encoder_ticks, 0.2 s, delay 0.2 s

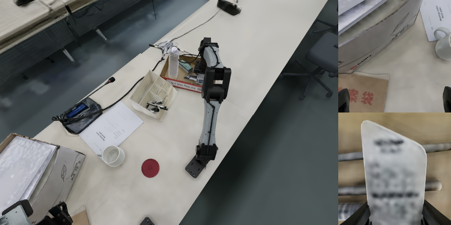R joints -51 138 122 -64 4 12, 311 -637 51, 6 -18 -98, -90 -44 3, 47. L joints 23 65 83 -76 18 27, 246 275 294, 57 -10 -81, -17 -98 0, 91. Camera 40 -7 830, 28 -34 -90, -75 -66 1
1466,3617,3437,1324,2091,2183,47,2306,2789,2987,1179,2258,2361,91

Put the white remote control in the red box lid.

1468,3623,3447,1321,2081,2200,4,2306,2789,2987,1179,2258,2361,92
